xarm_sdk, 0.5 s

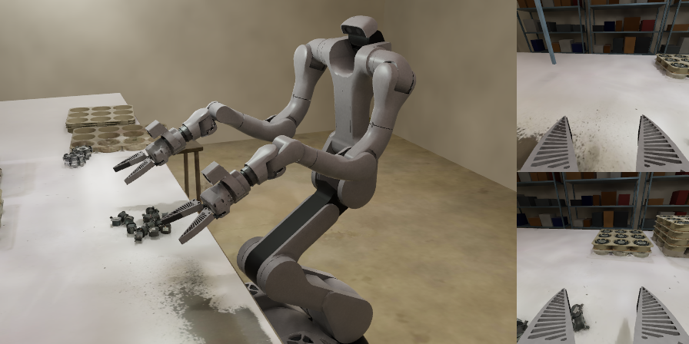R 516 -222 143, 90 -1 -43, -1 -100 0, 119. L 512 240 132, 90 0 -44, 0 -100 0, 119. Base. Camera 996 1582 814, -46 -82 -34, -87 49 0
right.set_servo_cartesian([516.4, -221.8, 143.1, 179.5, -64.4, 0.1])
right.set_gripper_position(844)
left.set_servo_cartesian([512.0, 239.7, 132.4, -179.5, -63.8, -0.3])
left.set_gripper_position(843)
base.move(0.0, 0.0, 0.0)

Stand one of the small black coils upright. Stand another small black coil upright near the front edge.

right.set_servo_cartesian([516.6, -221.8, 143.2, 179.5, -64.4, 0.1])
left.set_servo_cartesian([512.1, 239.7, 132.3, -179.5, -63.8, -0.3])
base.move(9.6, -2.3, 0.2)
